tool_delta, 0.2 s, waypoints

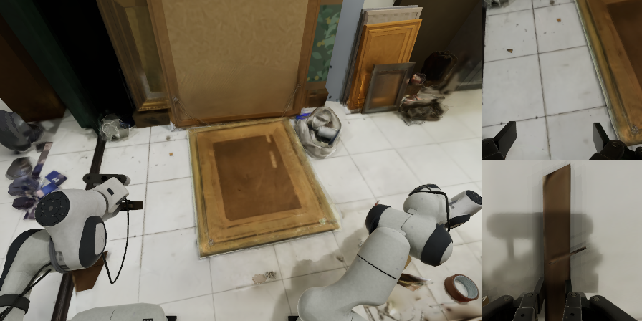R 896 1140 446, 0 100 -1, 100 0 -3, 26. L -390 753 392, -2 87 48, 100 2 0, 88. Camera 1165, 1 79 62, 100 -1 0

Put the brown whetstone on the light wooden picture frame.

R506460441501501509474
